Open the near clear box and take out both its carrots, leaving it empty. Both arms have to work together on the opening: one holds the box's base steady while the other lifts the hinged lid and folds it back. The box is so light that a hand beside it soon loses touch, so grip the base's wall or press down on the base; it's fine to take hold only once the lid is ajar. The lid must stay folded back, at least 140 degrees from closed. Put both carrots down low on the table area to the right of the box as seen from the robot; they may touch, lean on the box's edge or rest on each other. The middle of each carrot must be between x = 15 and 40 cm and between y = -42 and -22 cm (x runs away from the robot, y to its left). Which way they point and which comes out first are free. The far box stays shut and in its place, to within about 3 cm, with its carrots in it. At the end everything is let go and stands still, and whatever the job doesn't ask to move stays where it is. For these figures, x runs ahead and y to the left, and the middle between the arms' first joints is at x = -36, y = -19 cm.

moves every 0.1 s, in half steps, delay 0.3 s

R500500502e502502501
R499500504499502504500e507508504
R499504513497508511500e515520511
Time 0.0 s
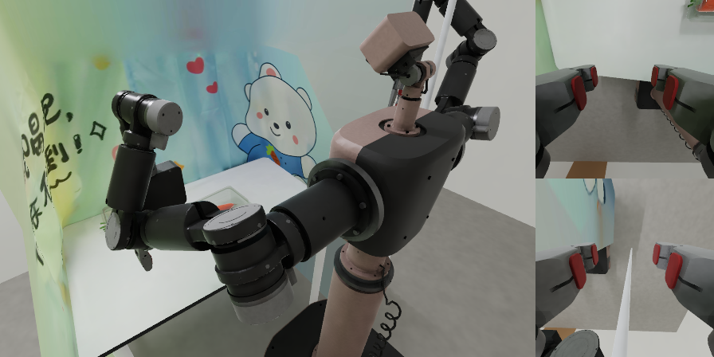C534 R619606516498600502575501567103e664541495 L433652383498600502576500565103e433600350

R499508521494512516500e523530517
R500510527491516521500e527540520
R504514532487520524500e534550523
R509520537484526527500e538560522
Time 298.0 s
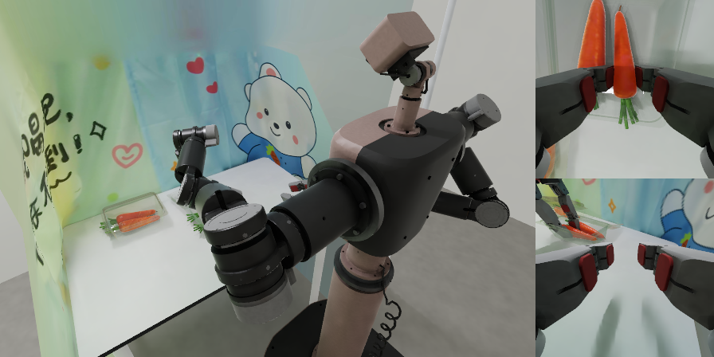C534 R519674479423536552551486585051e656633402 L446695459509597523572510431032e458599380

L500502498500500500512
hold
hold
L502502500500500500511
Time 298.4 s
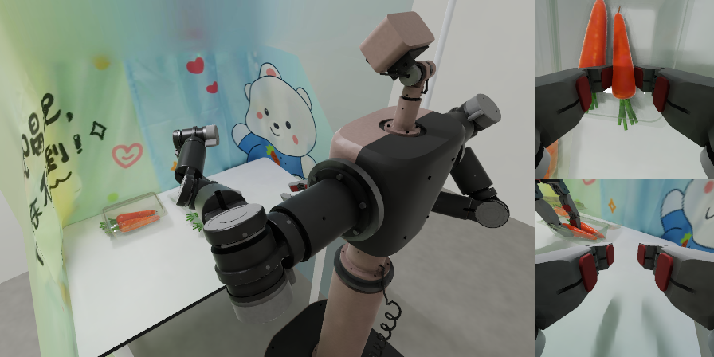C534 R519674479423536552551486585051e656633402 L446695460509597524571510431039e458599379

hold
L500500500500500500509
L500500498500498500506
hold
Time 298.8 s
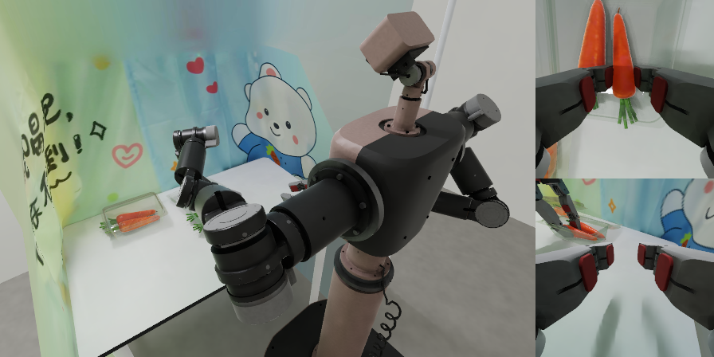C534 R519674479423536552551486585051e656633402 L446695460509597524571511431028e458600379

L500502500498500499511e503488505
Le503486505
Le498506499
L500500500500500502509e496518493
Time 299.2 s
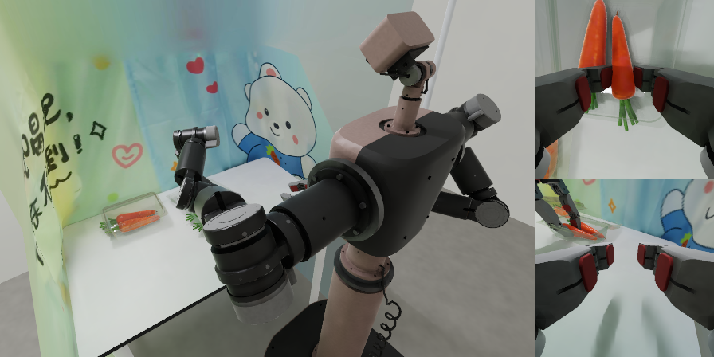C534 R519674479423536552551486585051e656633402 L446695460509597524571511431034e458600379

Le494518493
L500502498500500500510
hold
L500500500500500500506
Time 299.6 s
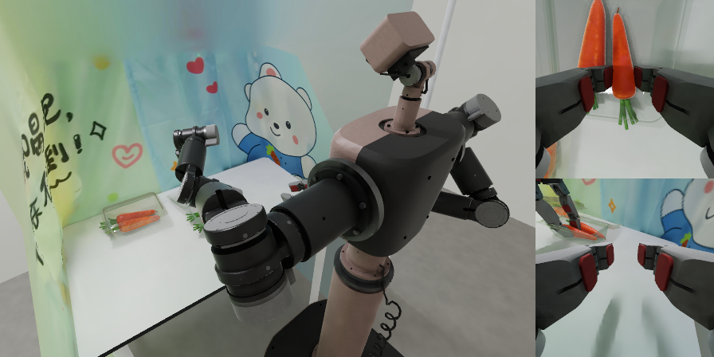C534 R519674479423536552551486585051e656633402 L446695460509597523571510431034e458598380

hold
hold
L500500498500500500509
hold
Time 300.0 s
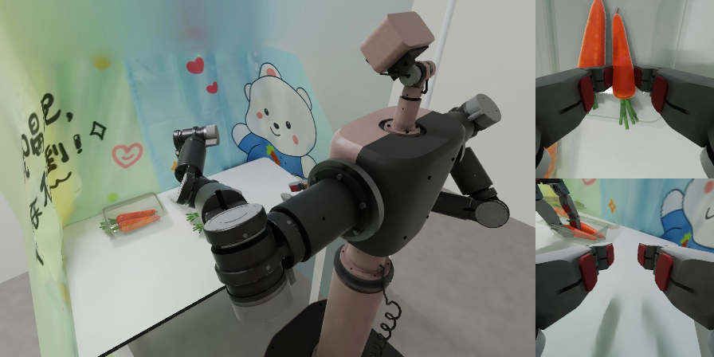C534 R519674479423536552551486585051e656633402 L446695460509597523571510431034e458598380

L500500500500498500509
hold
hold
L500500498500500500507
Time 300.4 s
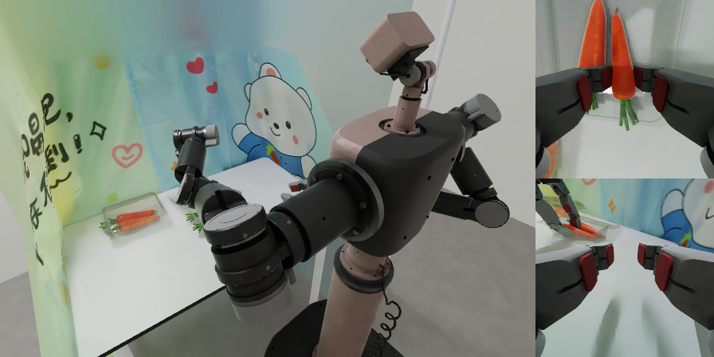C534 R519674479423536552551486585051e656633402 L446695460509597524571510431037e458599380

hold
L500500500500500500511
hold
hold
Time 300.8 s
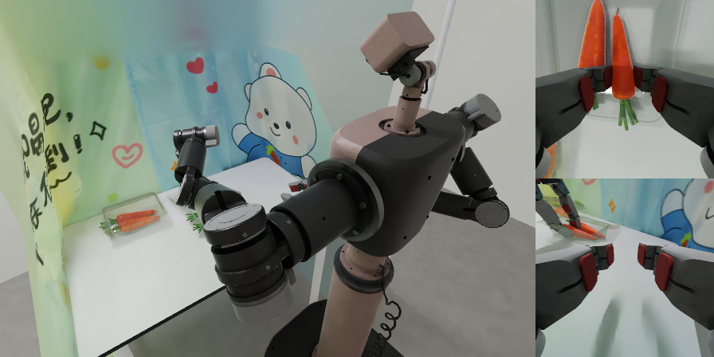C534 R519674479423536552551486585051e656633402 L446695460509597524571511431031e458599379

L500500500500500500507
hold
L500500500500500500512
hold
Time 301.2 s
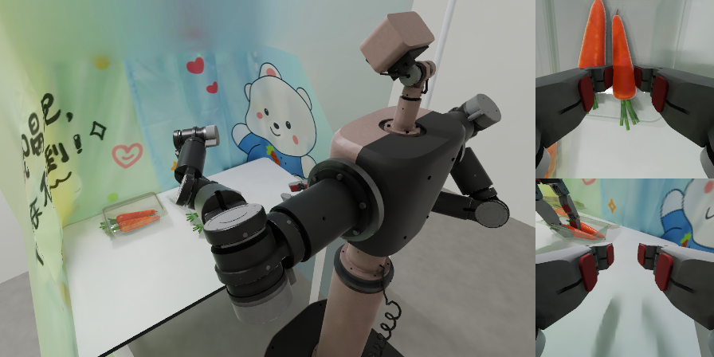C534 R519674479423536552551486585051e656633402 L446695460509597524571510431034e458599379

hold
L500500500500498500506
hold
L500500500500500500510
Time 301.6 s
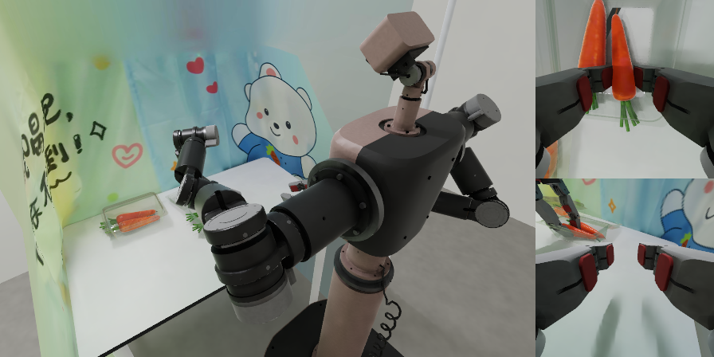C534 R519674479423536552551486585051e656633402 L446695460509597524571510431036e458599379

hold
hold
hold
L500500500500500500495
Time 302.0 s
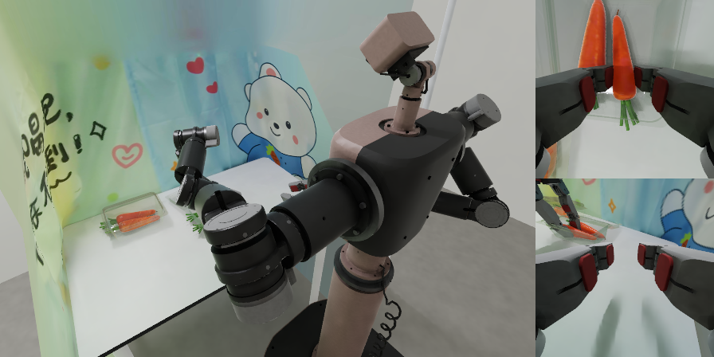C534 R519674479423536552551486585051e656633402 L446695460508597524572511431034e458599379

hold
hold
L500500500500500500507
hold
